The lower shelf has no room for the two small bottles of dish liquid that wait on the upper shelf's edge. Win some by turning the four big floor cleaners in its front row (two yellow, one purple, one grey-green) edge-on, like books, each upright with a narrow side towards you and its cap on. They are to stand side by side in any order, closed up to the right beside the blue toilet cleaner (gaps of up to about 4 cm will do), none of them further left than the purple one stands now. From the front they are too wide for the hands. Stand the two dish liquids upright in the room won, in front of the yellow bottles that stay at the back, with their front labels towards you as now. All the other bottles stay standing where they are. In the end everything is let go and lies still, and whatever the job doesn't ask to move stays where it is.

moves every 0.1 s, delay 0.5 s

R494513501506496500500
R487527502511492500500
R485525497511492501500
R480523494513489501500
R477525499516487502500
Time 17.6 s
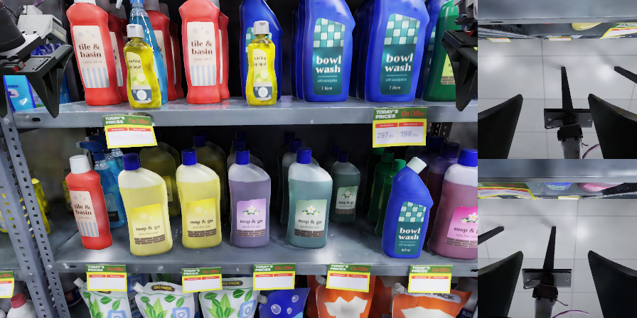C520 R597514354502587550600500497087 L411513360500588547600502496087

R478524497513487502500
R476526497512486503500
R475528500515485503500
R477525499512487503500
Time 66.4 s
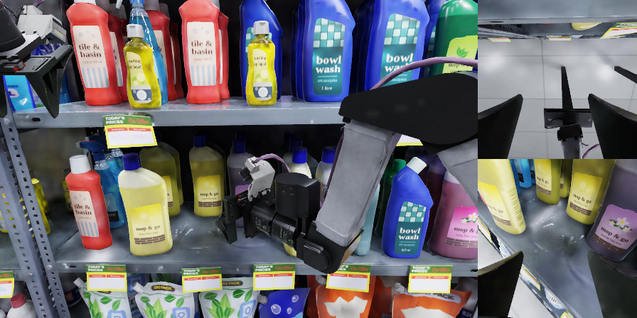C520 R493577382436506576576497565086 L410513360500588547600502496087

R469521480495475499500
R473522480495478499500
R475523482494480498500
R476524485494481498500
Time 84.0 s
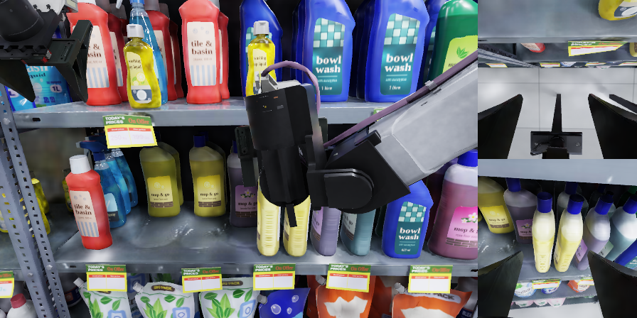C520 R519537363513507599599490488086 L424506361500571570600502497087

R477463496498486506500 L511494503509495500500
R478456495498486507500 L514493503510495500500
R478462496500487509500 L508495502507495500500
R479461497500487510500 L507495503508494500500
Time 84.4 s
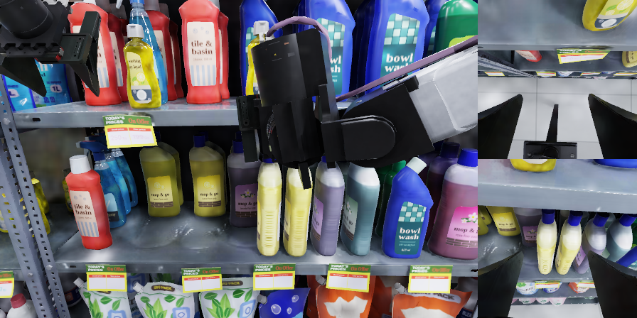C520 R518528362508508599599490493086 L429504361500565576600501498087

R480463498498487506500 L511494504511494500500
R480460498498487506500 L514493504511495500500
R478461502499487508500 L513493504512494500500
R478470506499488508500 L512492505512493501500
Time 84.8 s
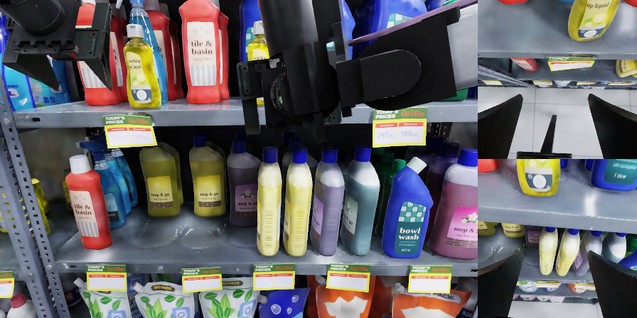C520 R518514361503510599600491498086 L435502362500556583600501499087

R477478507499488507500 L511494504511493501500
R476489504498489505500 L503497503507493501500
R474498506498489503500 L501498503506494501500
R473502508498490503500 L503497503506495501500
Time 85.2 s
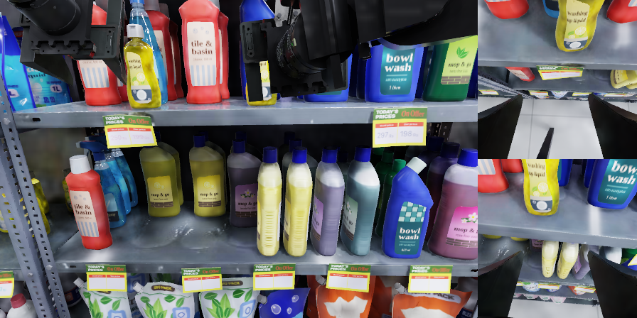C520 R519503362499511599600491502086 L441499364499546589600501501087

R472504509498490503500 L505498502505496501500
R471503508498490503500 L504499502505497501500
R472502508499490503500 L505499503505497501500
R473501508499491503500 L505500502504497502500
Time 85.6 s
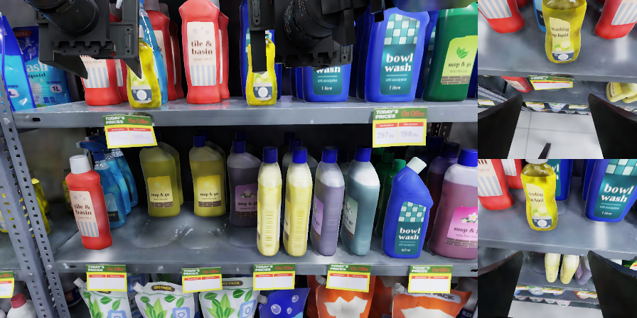C520 R520495364496510599600495504086 L446497365496536593600501504087

R473501509499491503500 L505499502504497502500
R473501506499491503500 L503501502502498502500
R473501503499491503500 L501504502500498503500
R474500501499491503500 L500505501500499503500
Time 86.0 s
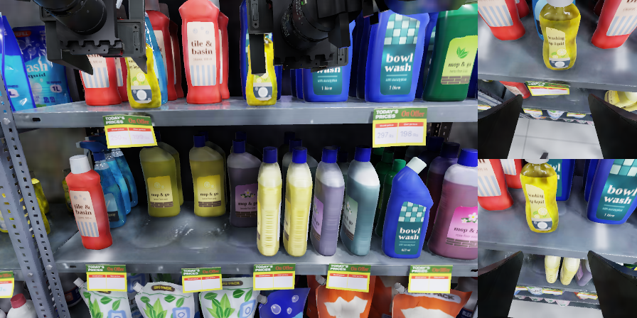C520 R519496367496511599600495505086 L448495366494530595600500506087

R474500501499491503500 L501505501
R474500501499491503500 L501504501
R475500501499491503500 L501503500
R475501501499491503500 L501502500
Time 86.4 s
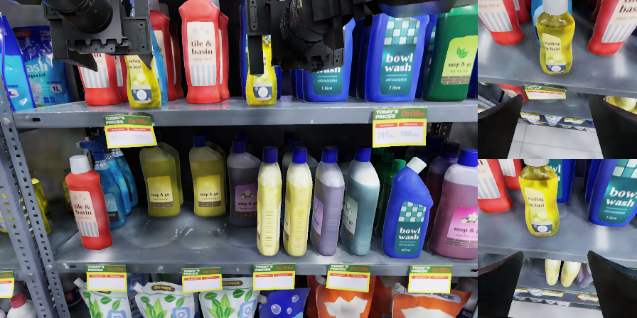C520 R519497369496511599600495505086 L450494367493526596600499508087

R475501501499491503500 L501502500
R475501501499491503500 L501503500
R475501501499491503500 L501502500
R475501501499492503500 L501503500
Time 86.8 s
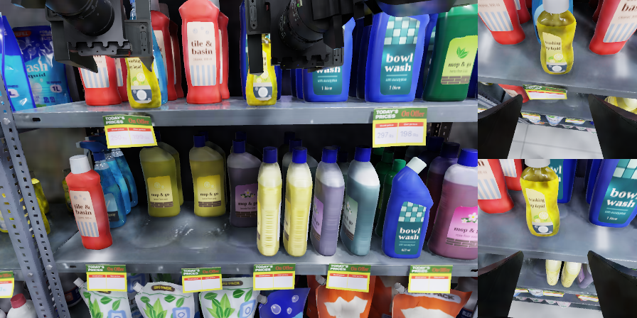C520 R519496369495511599600496505086 L450494367492526596600500509087

R475501500499492503500 L501503500
R475501500499492503500 L501502500
R475501500499492503500 L501502500
R475501501499492503500 L501502500
R475501501499492503500 L501502500
R479502500499492502500 L501502500
R482500499499493502500 L501502500
R482500499500493503500 L500502500
R482499498500494503500
R483500498499494502500
R484502499499494502500
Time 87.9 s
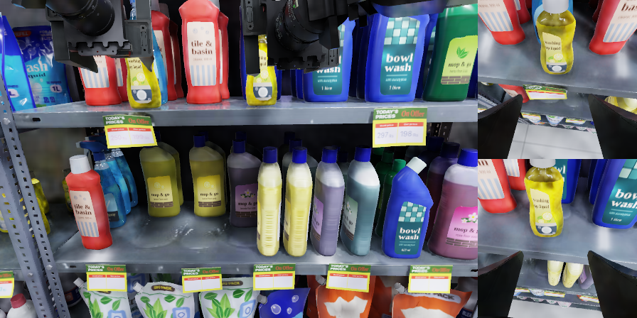C520 R517496370494512599600495507086 L450494367492526596600500509087

R484501499499494502500
R484502499499494502500
R484502498499494502500
R483502498499494502500
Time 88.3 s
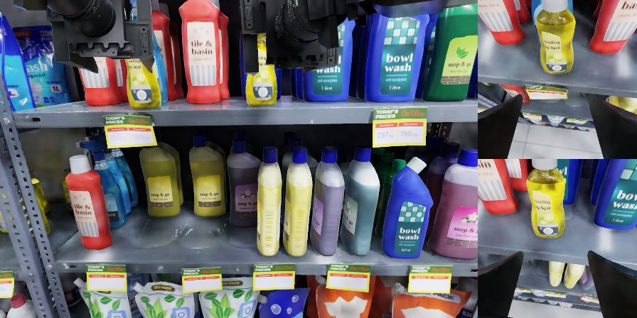C520 R517496370493511599600496507086 L450495367492526596600501508087

R483502498499494502500
R484502499499494502500
R484502499499494501500
R484502499499494501500
R484502498499494502500
R484502498499494502500
R484502498499494502500
R484502499499494502500
R484502499499494502500
R486502499499495501500
R487501499499495501500
R488501499499496501500
R488501499499496502500
R488501499499496501500
R488502499499496501500
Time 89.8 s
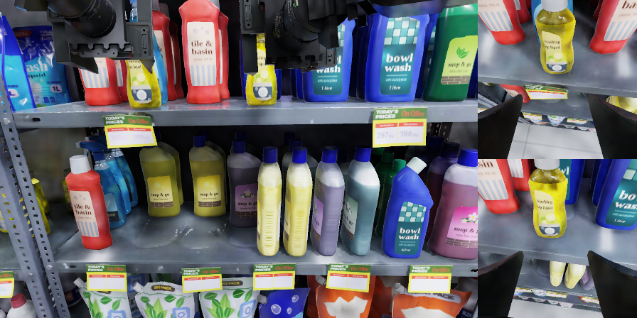C520 R516496370492511599600496509086 L450495367491526596600501509087

R488502499499496501500
R486503513499497501500 L499502515500499500500
R483503528499498501500 L499503530500497500500
R481505536499499501500 L499507539498497501500
R482505537 L499507540497499501500
R484502532500497501500 L499499536
R486499528500497502500 L498491530502501498500
R487498520500496501500 L500489521502502498500
R487499517500496501500 L500491518
